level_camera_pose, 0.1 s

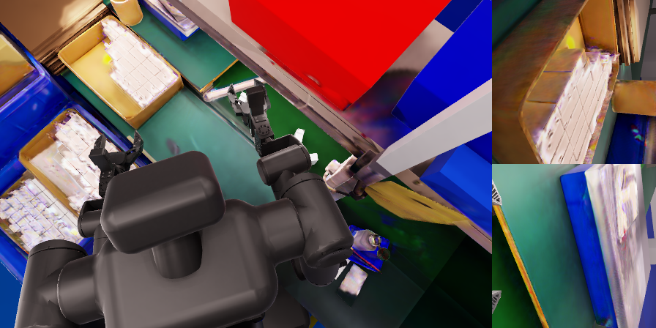R -2 867 487, -25 37 89, 97 2 26, 71. L -431 976 374, -9 28 95, 99 -2 10, 108. Camera 1056, 0 97 25, 100 0 0
R500717372475537589597502526071 L392744343491528595599498510108

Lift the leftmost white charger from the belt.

R496725369489547588599505510058
